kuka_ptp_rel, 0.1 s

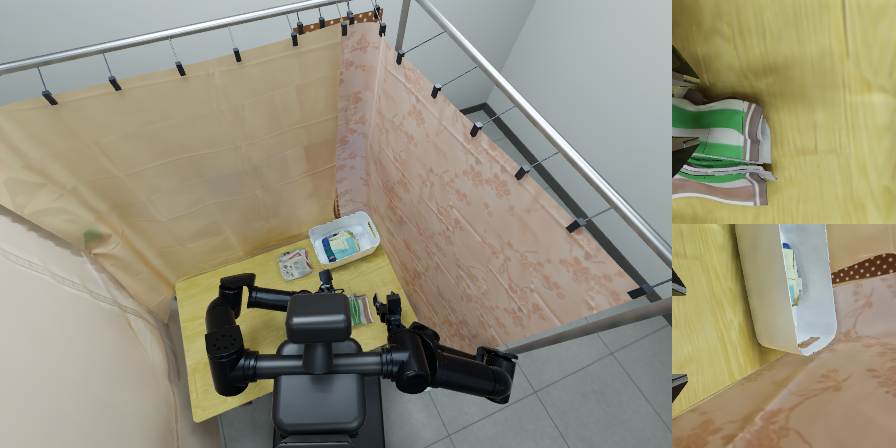R joints 29 -68 37 -128 -48 -9 -46, 299 -249 152, 85 8 -53, 9 -100 0, 59. L joints -52 24 -101 -107 140 -14 62, 268 -70 87, 5 -25 -97, 21 -94 26, 40. Camera -88 -40 1470, 49 -1 -87, -2 -100 0

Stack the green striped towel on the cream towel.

R: GRIP(60.1)
L: PTP_REL {A1 -0.20, A2 -0.29, A3 -0.16, A4 0.61, A5 0.28, A6 1.19, A7 -0.26}
L: GRIP(40.2)
